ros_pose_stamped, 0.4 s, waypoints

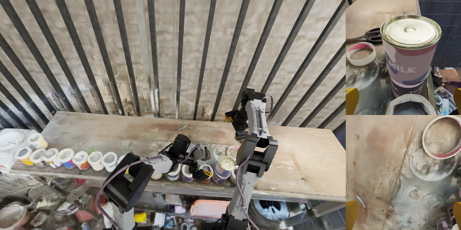R 423 -312 181, 13 9 -99, -97 -17 -15, 94. L 255 -159 137, -8 -93 -35, -100 8 2, 94. Camera -105 36 872, 68 -4 -73, -5 -100 1
right_pose: {position: {x: 0.4229, y: -0.3123, z: 0.1807}, orientation: {x: -0.766, y: 0.638, z: -0.022, w: 0.079}}
right_gripper: {position: 0.0940}
left_pose: {position: {x: 0.2554, y: -0.1594, z: 0.1371}, orientation: {x: 0.561, y: -0.602, z: 0.380, w: 0.423}}
left_gripper: {position: 0.0940}

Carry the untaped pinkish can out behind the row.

right_pose: {position: {x: 0.4229, y: -0.3122, z: 0.1807}, orientation: {x: -0.766, y: 0.637, z: -0.022, w: 0.078}}
left_pose: {position: {x: 0.2434, y: -0.2319, z: 0.1334}, orientation: {x: 0.537, y: -0.577, z: 0.411, w: 0.459}}
